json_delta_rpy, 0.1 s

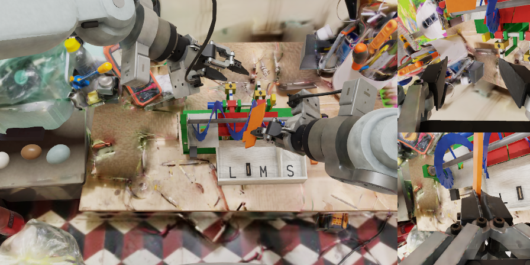R 413 -62 211, 44 44 -78, -12 -83 -54, 4. L 517 -20 265, 11 -73 -67, 25 67 -70, 54. Camera 103 46 844, 44 1 -90, 1 -100 -1

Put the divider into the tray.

{"right": {"position": {"x": -8.9, "y": -3.2, "z": -5.0}, "rotation": {"roll": -2.1, "pitch": 0.2, "yaw": 0.5}, "grip": 0.00}, "left": {"position": {"x": -6.1, "y": 6.1, "z": -2.6}, "rotation": {"roll": -0.3, "pitch": -0.1, "yaw": -2.7}, "grip": 0.60}}
